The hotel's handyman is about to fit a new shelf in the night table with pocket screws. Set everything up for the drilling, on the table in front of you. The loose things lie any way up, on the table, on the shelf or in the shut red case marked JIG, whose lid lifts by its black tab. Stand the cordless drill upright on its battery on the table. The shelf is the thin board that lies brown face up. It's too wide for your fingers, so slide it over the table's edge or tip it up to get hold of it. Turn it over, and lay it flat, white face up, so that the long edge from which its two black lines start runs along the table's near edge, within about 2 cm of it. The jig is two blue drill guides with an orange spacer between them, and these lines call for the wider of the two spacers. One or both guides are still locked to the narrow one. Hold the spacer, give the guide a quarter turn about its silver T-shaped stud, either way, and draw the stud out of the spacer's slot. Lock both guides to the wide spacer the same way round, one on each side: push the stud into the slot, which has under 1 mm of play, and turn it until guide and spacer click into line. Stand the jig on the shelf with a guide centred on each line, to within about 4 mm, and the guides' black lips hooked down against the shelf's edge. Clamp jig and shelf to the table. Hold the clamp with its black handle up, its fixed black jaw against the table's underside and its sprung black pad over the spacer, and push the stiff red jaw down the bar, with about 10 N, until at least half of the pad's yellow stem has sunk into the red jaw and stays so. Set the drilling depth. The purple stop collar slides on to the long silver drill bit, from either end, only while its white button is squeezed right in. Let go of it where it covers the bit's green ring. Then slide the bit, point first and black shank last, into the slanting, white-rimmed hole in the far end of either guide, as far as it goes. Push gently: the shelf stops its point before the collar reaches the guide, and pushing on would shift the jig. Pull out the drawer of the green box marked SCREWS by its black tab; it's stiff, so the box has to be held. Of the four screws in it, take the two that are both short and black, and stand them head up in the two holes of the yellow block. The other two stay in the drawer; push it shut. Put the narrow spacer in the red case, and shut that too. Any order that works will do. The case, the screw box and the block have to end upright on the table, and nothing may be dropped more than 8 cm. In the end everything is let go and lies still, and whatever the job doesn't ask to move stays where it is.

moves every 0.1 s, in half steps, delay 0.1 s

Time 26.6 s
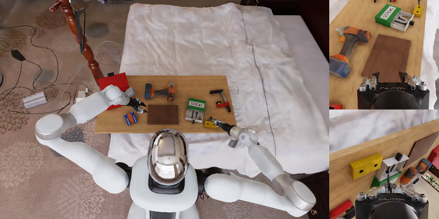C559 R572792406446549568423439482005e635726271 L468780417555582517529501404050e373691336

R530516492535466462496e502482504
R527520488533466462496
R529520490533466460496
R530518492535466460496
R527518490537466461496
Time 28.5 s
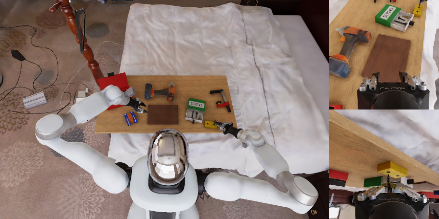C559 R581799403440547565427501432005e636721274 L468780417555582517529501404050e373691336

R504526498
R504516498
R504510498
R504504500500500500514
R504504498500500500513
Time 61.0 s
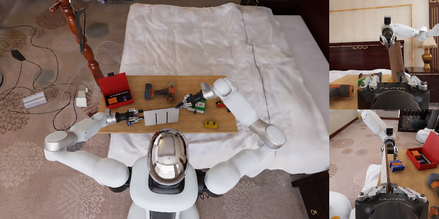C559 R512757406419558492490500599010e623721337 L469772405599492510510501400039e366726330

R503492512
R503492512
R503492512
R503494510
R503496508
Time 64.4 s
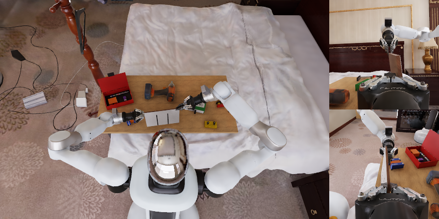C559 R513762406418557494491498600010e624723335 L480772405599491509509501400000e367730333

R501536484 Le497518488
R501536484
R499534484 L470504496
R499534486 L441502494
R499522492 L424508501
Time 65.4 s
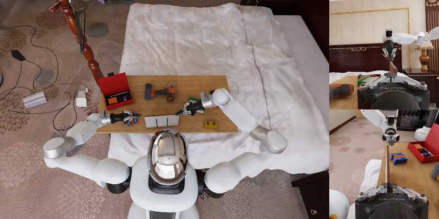C559 R513772402418557495492498600008e626726332 L460773402599490508508501400000e364732324

R500502496 L496502504
R500502496 L496502504
L496502504
hold
hold
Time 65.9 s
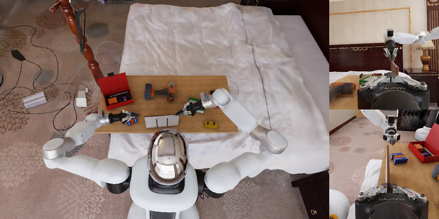C559 R513772402418557494492498600008e626726332 L459773403599490509509501400000e364732323

hold
hold
R500502498498500500514
R500502500500500500512
R498498502500500500510
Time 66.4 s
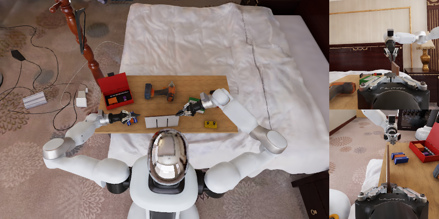C559 R513773401418557494491499600009e626726332 L459773403599491509509501400000e364732323

R498496504
R500496502
R502496504
R500496502
hold
hold
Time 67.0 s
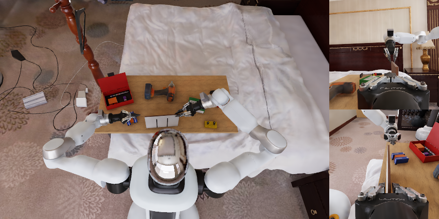C559 R513773401418557493491499600018e625726332 L459773403599491509509501400000e364732323

R492510501
R484520499
R464522494500500496500
R449516489499498492500
R439506486499496492500
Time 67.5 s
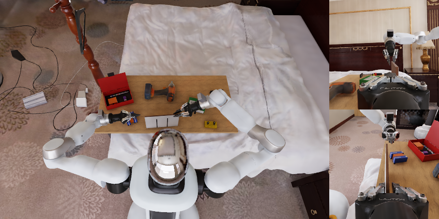C559 R509775402419559495493499600018e624727334 L459773403599491509509501400000e364732323

R439504490499498492500
R441504490499498492500
R441504490501498492500
R463502492502498496481
R485502493500498500481
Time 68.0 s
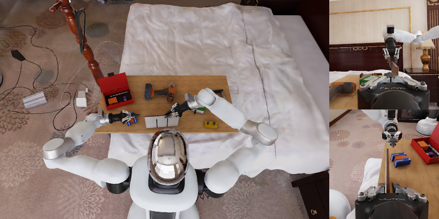C559 R495776400423564494492499600015e618727342 L459773403599491509509501400000e364732323

R500502498500500500489
R500502498500500500493
R500504498500500500493
R500504498498500500493
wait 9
R500470498
R500438498
R529410508498502504493
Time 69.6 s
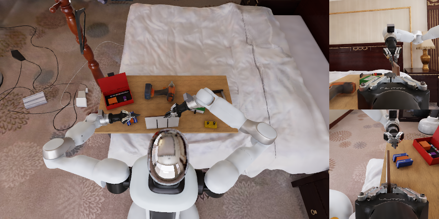C559 R494774399424564492492502600008e618726343 L459773403599491509509501400000e364732323

R555400516495506510493
R582410527489512513493 L518460497478504497514
R588412526487512513493 L534422492458508495509
R590412530485516515493 L547408487451510489517
R588408532481518517493 L553424484449512487511e497500490
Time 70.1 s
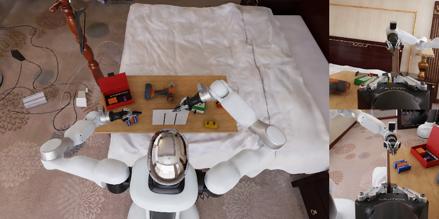C559 R510755400418556489496514599008e623721336 L462765403599491508506480402010e363730321

R582408533473520522493e518474471 L553452482447512488518e502510500
R577406539468524526493e514474475 L551466485447512490513
R547428541462526529493 L553498482445512490519
R517444543458528531493 L553514484447512490513
R464482534458526531493 L533518486468508494508
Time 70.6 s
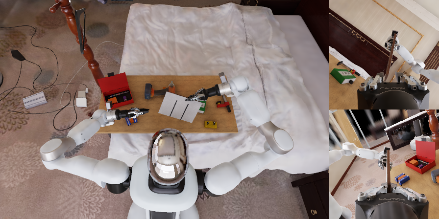C559 R525736406407536491507540591008e627717330 L473756401599485506496440420032e363731321

R428506533462524529493 L513504491492504497500
R401530517467516522493e486520523 L502498498
R395532511473512520493e482514529
R438518502487506509493
R480500495
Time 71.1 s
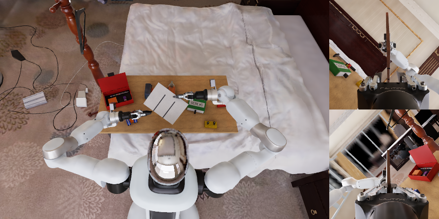C559 R506741414401512502510571569008e625724333 L477759399599483505491429430039e364732324

R502484504
R502484504
R502484504
R502486502
R500492502
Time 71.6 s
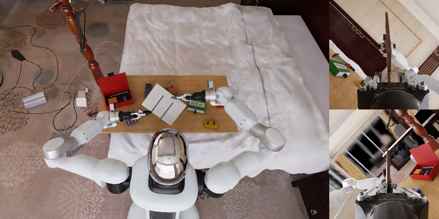C559 R505740414401511502510572569008e624725334 L477759399598483504491430430039e364732324

R500496500
hold
hold
L524494498
L546490499498500500500
L556486494
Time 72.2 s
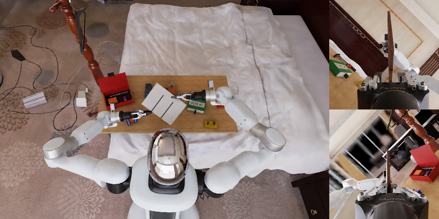C559 R505740414401511502510571569008e625725334 L479759400598483505492429430039e364732324

L548484495
L528488498
L514492497
L504496500500500500460
L504496500500500500460
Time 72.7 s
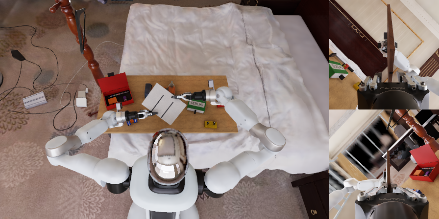C559 R505740414401511502510571569008e625725334 L487757399598483505491429431034e366734327

L504496500500500500472
L502496500500500500491
L502498500500500500492
L502498500500500500492
L502498500500500500492
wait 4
R498500500500498500522
R498500500500498500522
R498502500500500500519
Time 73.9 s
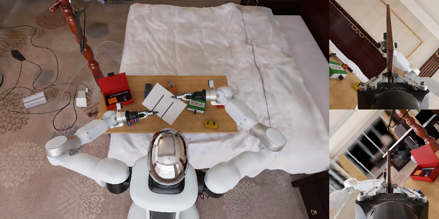C559 R505739414401511502509571569017e624725334 L488757399598483505491428431008e366734327

R504508504500502498505
R504506502
R502506502
R502504502
R524502500
R546498501
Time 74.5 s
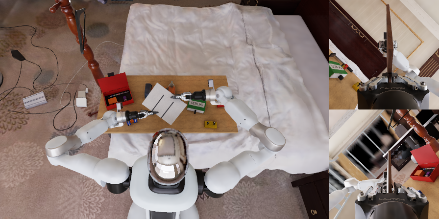C559 R506739414401511501509571570029e625724334 L488757399598483505491428431008e366734327

R558496504
R556492504e513472483
R534494504e507474489
R514498505
R500498500
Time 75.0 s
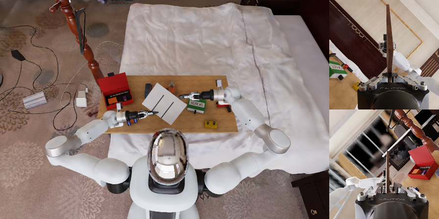C559 R516739414401511502509571569029e627721330 L488757399598483505491428431008e366734327

hold
hold
R508520473509506485523 L507538491482486497492
R519542449516514467523 L515574483466472494492
R521546428519514461538 L522600462453468491492
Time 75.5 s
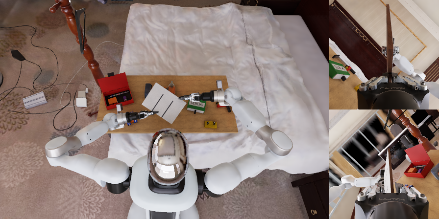C559 R518742412402519507518568571041e629720325 L488761400597482514495424435008e365735325

R515542423521512460526 L526592462455468489492
R515544423519512461538 L526592462455468491492
R515544423519512461526 L526592462455468491492
R505524450513506479517 L527590460455470489492e509552483
R494502474504500496500 L529592460455470489492e515562483
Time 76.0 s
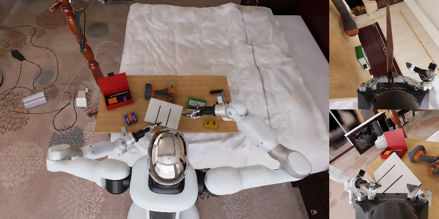C559 R524754396416548525547544576092e636716302 L492786394586487550504405469008e365741320

R498498496 L526588466455468489492
L528588466455468489492
Re500488500 L520550473473482492492
Re500488500 L515512481492498497492
L502496500
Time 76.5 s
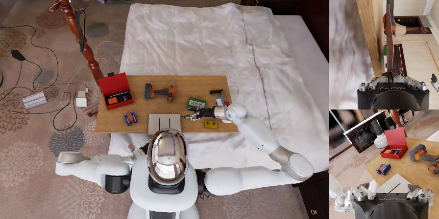C559 R524755395416549525548543577095e637715300 L497805387571501570500400501008e369754318

L500496500
L500496500
L500496500
L502496500
L502496500
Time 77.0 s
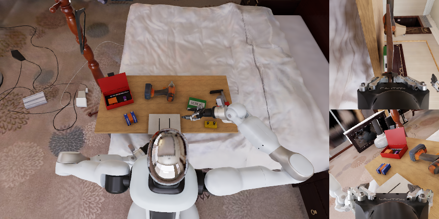C559 R524755395416549525548543577095e637714300 L497805388571501570500400501008e369754318

hold
hold
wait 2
L500510500
L500520500
L500530498
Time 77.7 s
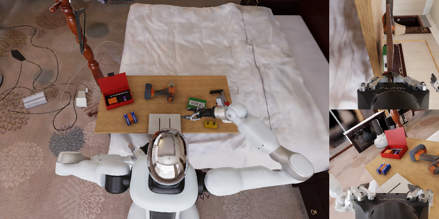C559 R524754395416549525548543577095e637714300 L497805388571500570500400500008e370755318

L500534496
L500524498
L500512498
L500506498500498500528
L500504498500498500528
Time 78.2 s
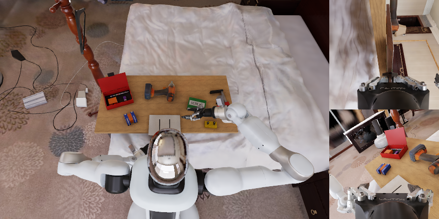C559 R524754395416549525548543577095e637714300 L497809388571500570500400500008e371757319

L500506498498500500524
L498508498498500500507
L496506500
L498506500
L498504500
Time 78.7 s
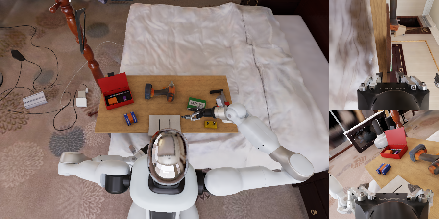C559 R524754395416549525548543577095e637714300 L497809387571500570500400500035e371757319

hold
hold
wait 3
L482500473
L464500448
L454492441500502506500
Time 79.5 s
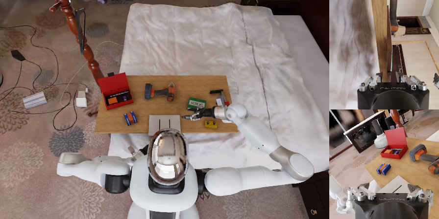C559 R524754395416549525548543577095e637714300 L495809385571500571500400500035e370755317

L457476451503504508500
R483530491497514488500 L461446483507508516500
R467560482493530478500 L468426506510510523500
R447576459490532473500 L468408530516512531500
R445582456490532473500 L470406534518514533500
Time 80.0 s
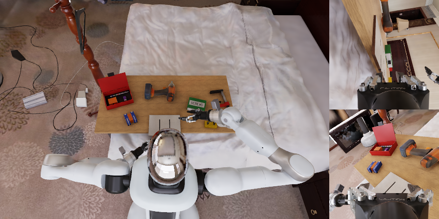C559 R521762395427558537564539566095e636714302 L484801379575509566515401496035e362737309

R439584454490532473500 L463410543521516537500
R441586456490534471500 L461416545521518539500
R439588452488534471500 L455428551523518545500
R439588452488534471500 L455438551525520546500
R439590454488534471500 L457456549523518543500
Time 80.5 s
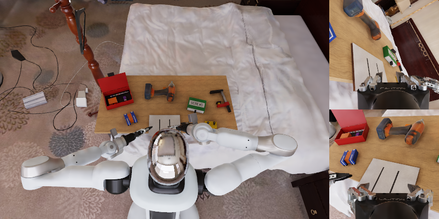C559 R510783388461576552591523534095e625715329 L474784388578527556547415476035e358715296

R437590456488534471500 L457472549523516541500
R441590462488536471500 L472486532514508523500e500488498
R442588466488538471500e262462630 L487488519507500508500e500490504
R463554480493522482500e346442571 L500498502
R491506517505504492500
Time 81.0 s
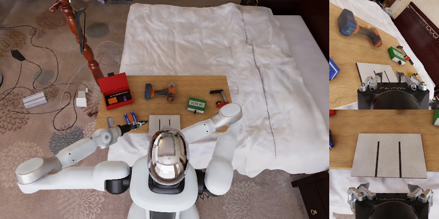C559 R496804377498587549600502501095e582718370 L468779396576538553561430463035e358711293

R503500508
hold
hold
hold
hold
hold
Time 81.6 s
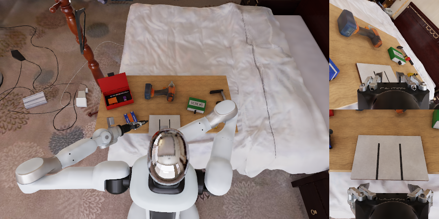C559 R496805379500586550600500500095e576714372 L468779396576538553561430462035e358711293

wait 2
R502518504
R505538508
R507544510e490486503
R507536516e486474503
R506514530
R504504532
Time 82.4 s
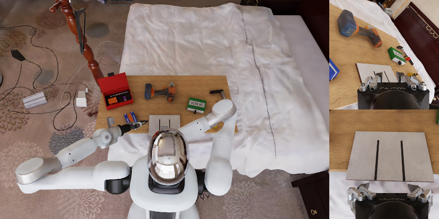C559 R496812382500586550600500501095e575712373 L468779396576538553561431462035e358711293

R502498536
R501498540e502474498
R500498530e496472498
R501496522
R501500508
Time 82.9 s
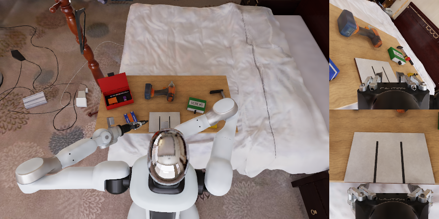C559 R497812389500586550600500500095e576709372 L468779396576538553561431462035e358711293

hold
hold
hold
L483510509497516518507
L467518520494530536507
L459506541500526534508
